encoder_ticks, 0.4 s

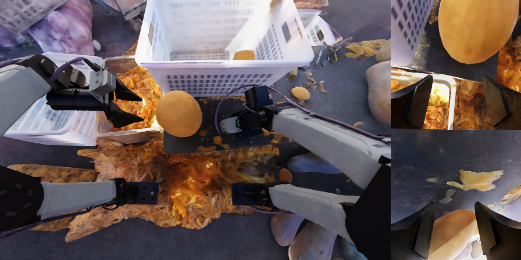R joints 11 88 43 -30 4 -94, 293 -243 28, 26 -3 -96, 94 25 25, 57. L joints 18 92 70 -80 66 102, 281 192 181, 20 -90 -39, -97 -23 2, 75. Camera 74 1 564, 32 0 -95, 1 -100 0
2168,3045,2534,1703,2095,978,57,2252,3097,2839,1140,2804,3211,75

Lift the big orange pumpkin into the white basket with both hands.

2115,3080,2570,1723,2165,931,56,2252,3097,2839,1140,2804,3211,74
